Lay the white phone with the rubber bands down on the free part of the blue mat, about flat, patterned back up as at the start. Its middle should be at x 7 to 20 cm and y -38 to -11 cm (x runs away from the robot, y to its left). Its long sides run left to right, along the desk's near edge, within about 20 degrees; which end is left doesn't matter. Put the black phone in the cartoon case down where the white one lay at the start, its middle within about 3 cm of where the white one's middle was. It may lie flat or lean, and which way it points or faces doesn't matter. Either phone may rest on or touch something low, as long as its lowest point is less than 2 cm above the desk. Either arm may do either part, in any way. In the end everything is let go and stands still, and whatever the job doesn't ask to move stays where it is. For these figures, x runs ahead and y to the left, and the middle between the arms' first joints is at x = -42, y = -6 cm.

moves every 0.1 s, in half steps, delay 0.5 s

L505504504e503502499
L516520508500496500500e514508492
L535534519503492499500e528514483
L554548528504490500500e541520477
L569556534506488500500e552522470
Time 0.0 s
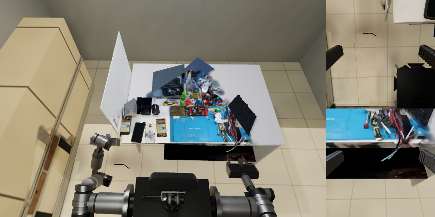C558 R608806350504561579600498496092e617786224 L407808372500596527600501496092e398791315

L582558537510488502500e560522465
L594556539516492502500e567522458
L603548538520496503500e570518454
L611534535522498504500e572514454
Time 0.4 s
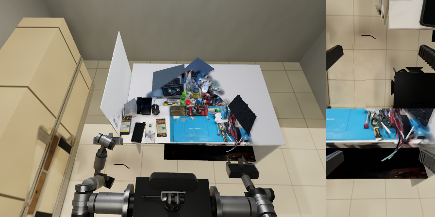C558 R608806350504561579600498496092e617786224 L414813377500595531600500501092e403793312

L616518532526502503500e572508456
L616502526527506502500e565504458
L612490520525508501500e556500463
L600484513522508499500e548498469
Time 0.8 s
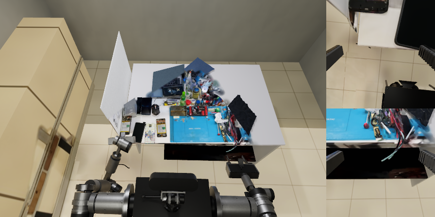C558 R608806350504561579600498496092e617786224 L433824387496591542600501508092e416797305

L576484507517506500500e535498475
L544492501511504500500e519498484
L516500497e505500491
L502506494
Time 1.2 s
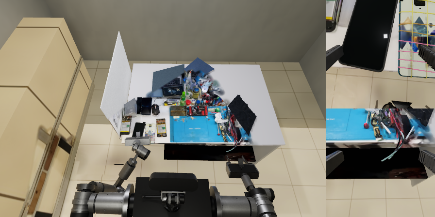C558 R608806350504561579600498496092e617786224 L457823394496580560600501505092e429798297

L500506496
L500506496
L499506497
L500508496
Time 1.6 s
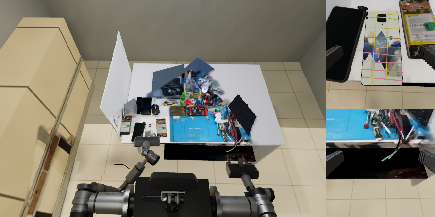C558 R608806350504561579600498496092e617786224 L468820396499574567600500502092e435798294

L500508496
L500506496
L500506496
L500506496
L500506496
L500508496
L499506497
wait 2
L500510500498500499492
L501518503498500499492
L501520503
L501518503
L501516503
L499514502499502502500
L500514500
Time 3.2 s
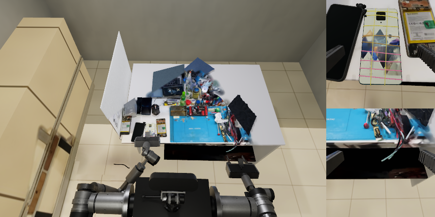C558 R608806350504561579600498496092e617786224 L469822395499575566600499502085e435798293

L500512500
L500510500
L499510502
L499510502
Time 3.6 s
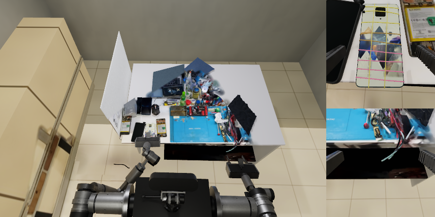C558 R608806350504561579600498496092e617786224 L469825396499575566600500501085e434798293

L500506500
L500506500
L500506500
L500506500
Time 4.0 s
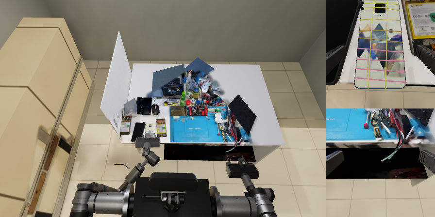C558 R608806350504561579600498496092e617786224 L469827396499575566600500501085e433799293

L501506498
L501506498
L500506500
L500506500
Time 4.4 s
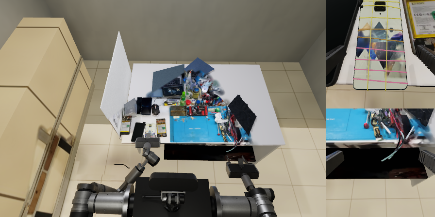C558 R608806350504561579600498496092e617786224 L469829396499575566600500501085e433799292

L500506500
L500506500
L498506499
L498506499
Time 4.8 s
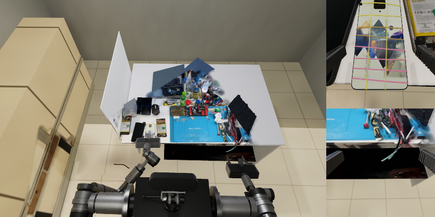C558 R608806350504561579600498496092e617786224 L469830396499575566600500501085e433799292

L500506500
L501506498
L500504500
hold
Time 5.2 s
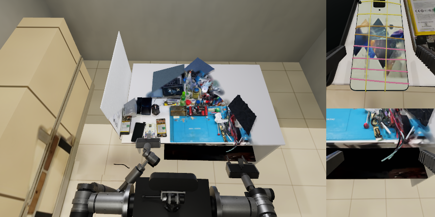C558 R608806350504561579600498496092e617786224 L469831396499575566600500501085e433799292

hold
hold
hold
L498502499
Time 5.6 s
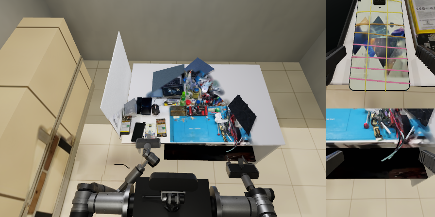C558 R608806350504561579600498496092e617786224 L469832396499575566600500501085e432799292

L496504500
L497504501503502499500
L499504502
L498506499
L498506499
L500506500
L500504500
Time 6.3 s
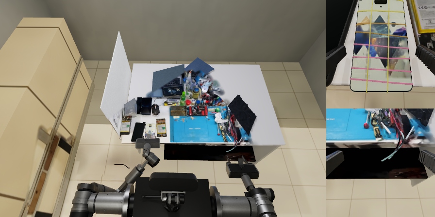C558 R608806350504561579600498496092e617786224 L468832397500575566600500500085e432799291

L500504500
L501506498
L501506498
L500506500
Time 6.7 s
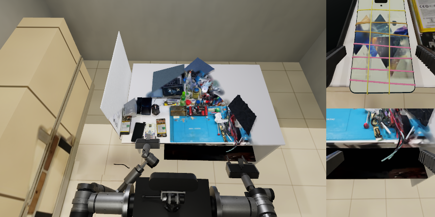C558 R608806350504561579600498496092e617786224 L468833397500574567600500500085e431800291

L500504500
L500504500
L500504500
hold
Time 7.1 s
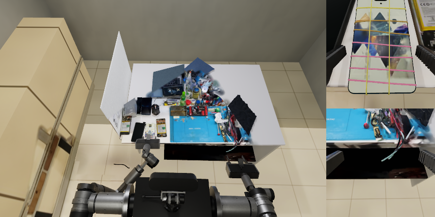C558 R608806350504561579600498496092e617786224 L468834397500574567600500500085e430800291

hold
hold
hold
L500502500500500500460
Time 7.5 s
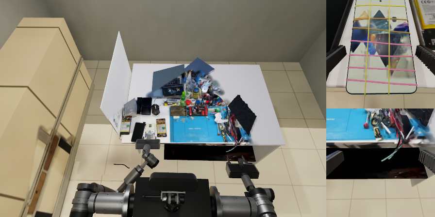C558 R608806350504561579600498496092e617786224 L469835397500574567600500500085e430800290

L500502500500498500460
L500500500500500500460
L500500500498500499460
L500500500498500499460
L503500486
L505500476
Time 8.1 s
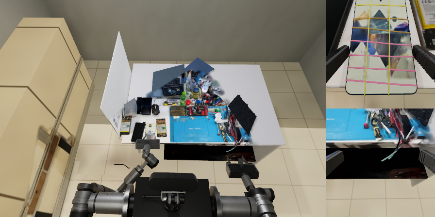C558 R608806350504561579600498496092e617786224 L469835397500574567600500500076e430800290

L504500482
L504500482
L503498480
L502498477
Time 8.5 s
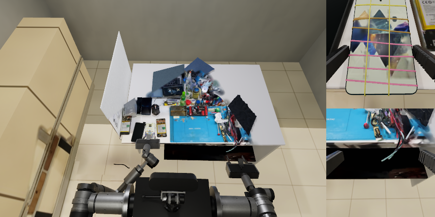C558 R608806350504561579600498496092e617786224 L468835396500574567600500500076e430800290

L501498485
L501488492
L502476494
L501480496
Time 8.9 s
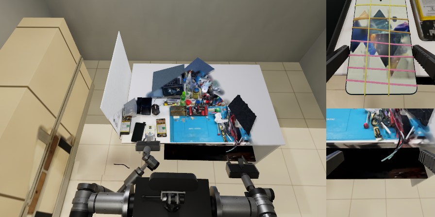C558 R608806350504561579600498496092e617786224 L469835392500575567600500500076e430801287

L506480502
L509476505
L510472508
L508474507
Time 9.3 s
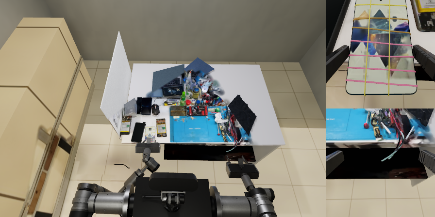C558 R608806350504561579600498496092e617786224 L469833389500576566600500501076e431801286

L505484504
L502496501
hold
hold
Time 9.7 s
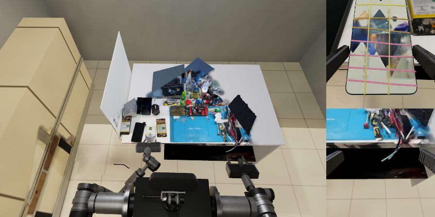C558 R608806350504561579600498496092e617786224 L470829389500576565600500501076e433800287

L511498504502506501490
L523498506502514501490
L529498509500516500490
L529498509500514500490
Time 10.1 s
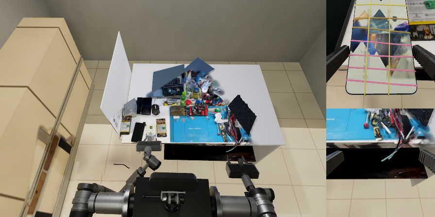C558 R608806350504561579600498496092e617786224 L471828390500576565600500501076e434799288

L521498508500512500490
L521498506500514500490
L525498507500518500490
L527498508500522500490
L523498506500518500490
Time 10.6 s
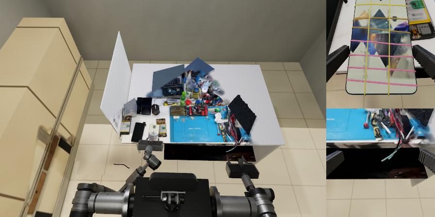C558 R608806350504561579600498496092e617786224 L477827391506575565600500491076e433799290

L523498508502516501490
L527498508502520501490
L527498508500522500490
L521498506500516500490
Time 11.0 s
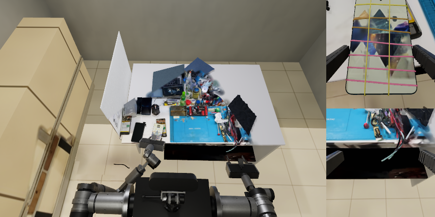C558 R608806350504561579600498496092e617786224 L482827392515576564597500477076e432799293

L523496508501516498490
L527498508500520500490
L527498508500520500490
L523498506500516500490
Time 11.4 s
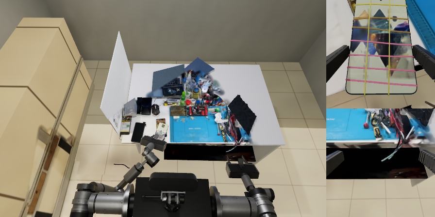C558 R608806350504561579600498496092e617786224 L488827393524575561593500464076e429799297

L523498506500518500490
L525498507500520500490
L527498508501520498490
L523498508501516498490
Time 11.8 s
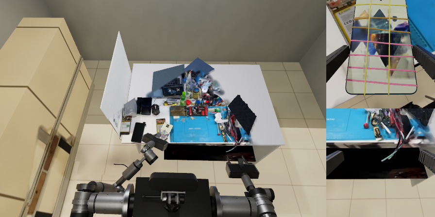C558 R608806350504561579600498496092e617786224 L493827395532575557587500452076e427797302

L521498508500518500490
L527496508500520500490
L529496509500520500490
L523496506502516501490
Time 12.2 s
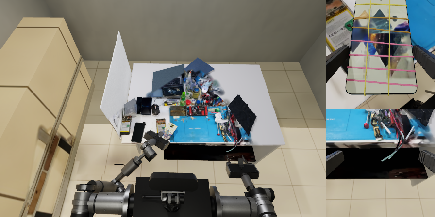C558 R608806350504561579600498496092e617786224 L498827396540575552580500440076e425796307

L523496506502518501490
L525498507500520500490
L527498508501520498490
L523496508501516498490
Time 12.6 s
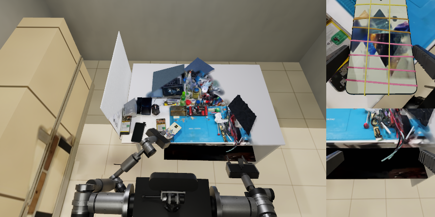C558 R608806350504561579600498496092e617786224 L503827397547575546570500429076e423793313

L523496506500516500490
L527496508500520500490
L529496509500522500490
L523496506500516500490
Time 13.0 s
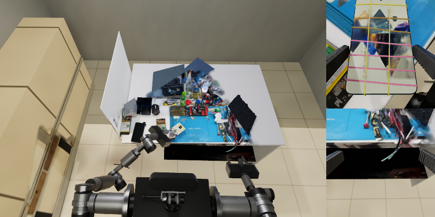C558 R608806350504561579600498496092e617786224 L509826398553575540560500420076e422790319

L523496506501516498490
L527498508501520498490
L527496508500520500490
L523494506500516500490
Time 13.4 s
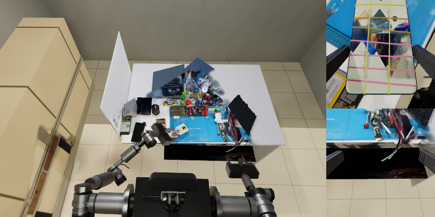C558 R608806350504561579600498496092e617786224 L513827400557576532548501412076e422785325

L523498506501516498490
L523502506501518498490
L523500506500516500490
L521498506500514500490
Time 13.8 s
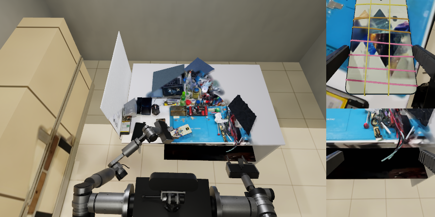C558 R608806350504561579600498496092e617786224 L518827401561576524535501406076e424780330

L518498504500512500490
L512504502498510499490
L510508502501508498490
L508508501501506498490
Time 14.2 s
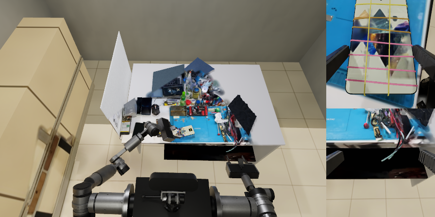C558 R608806350504561579600498496092e617786224 L522828402563576516524501403076e428774335

L506510500500508500490
L506506502500506500490
L506504502500504500490
L506506502500506500490
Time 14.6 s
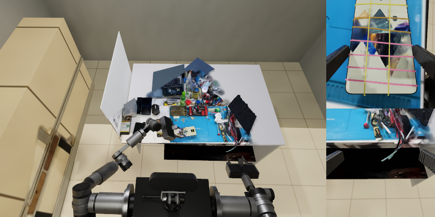C558 R608806350504561579600498496092e617786224 L525829403565575511516500401076e432768339

L506504502
L506500502501504498490
L504504500
L504502501500504500490
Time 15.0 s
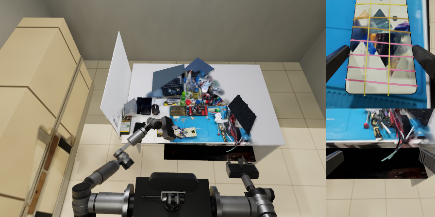C558 R608806350504561579600498496092e617786224 L526832403565576508511500401076e434765340

L504502500
L506500502
L502502501499502497490
L502500501
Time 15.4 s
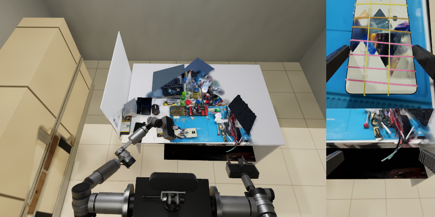C558 R608806350504561579600498496092e617786224 L526833403565575506508501400076e437761341

L502500501
L502502501
L500504500
L502502501
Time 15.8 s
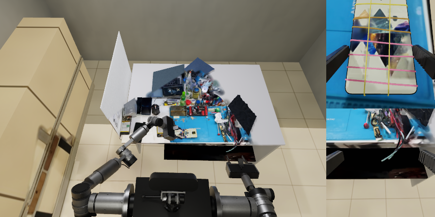C558 R608806350504561579600498496092e617786224 L527834403566575504506500400076e439759342

L502502501
L502502501
L502504501
hold
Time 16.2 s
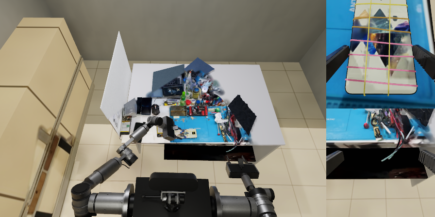C558 R608806350504561579600498496092e617786224 L527835403566575504506500400076e440757342

Le496508499
Le494510498
Le494510498
Le494510498
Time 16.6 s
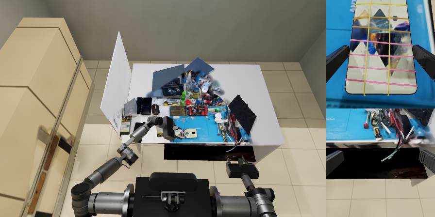C558 R608806350504561579600498496092e617786224 L527835403566575504506500400076e441756343

L501500498502500501517e495510496
L501500498502500501517e494510498
L499502497500500500514e502498501
Le508490501
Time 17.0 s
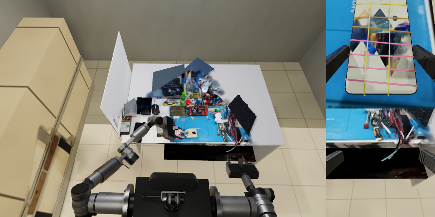C558 R608806350504561579600498496092e617786224 L528835403567575504506500400076e441755343

Le510488502
Le508488501
Le508488501
Le508488501
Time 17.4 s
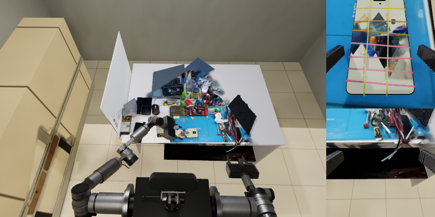C558 R608806350504561579600498496092e617786224 L528834404567574505506502400091e440757342

Le508488501
Le508488503
Le508488503
Le510488502
L496490500e489508500
L492478499e477520498
L488476498
